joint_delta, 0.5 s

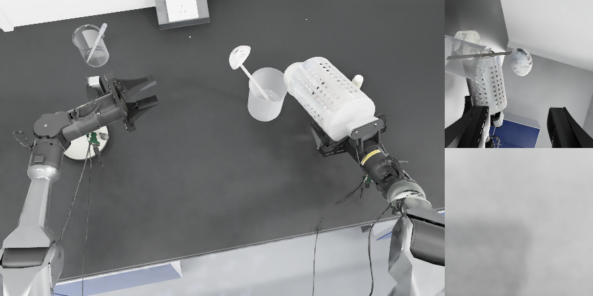R joints -29 120 -58 -58 -48 31, 489 -407 87, 92 22 -33, 24 -97 2, 99. L joints -9 151 -138 -92 63 -6, 575 9 209, 31 -95 -4, 23 3 97, 42. Camera 98 -55 990, 38 -7 -92, -19 -98 0

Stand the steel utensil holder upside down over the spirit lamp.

R506507493506505505500 L500500500500500500501
